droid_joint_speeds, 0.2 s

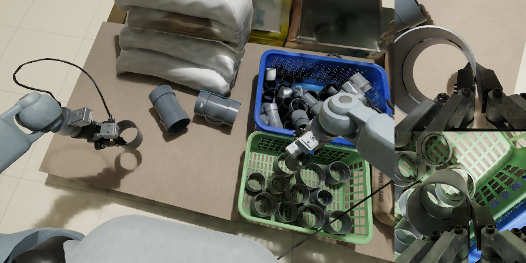R joints 53 32 -103 105 5 7 -66, 411 -293 207, -1 1 -100, 68 74 0, 6. L joints 133 -6 -85 -115 -30 20 60, 326 289 220, 10 -48 -87, -98 -20 0, 5. Camera 107 -6 1026, 36 7 -93, 18 -98 0

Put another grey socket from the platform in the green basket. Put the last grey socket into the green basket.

[0.13, -0.66, -0.28, -0.05, -0.58, 0.70, 0.02, 1.00, 0.00, 0.35, 0.11, -0.37, -0.68, 0.34, -0.75, 1.00]
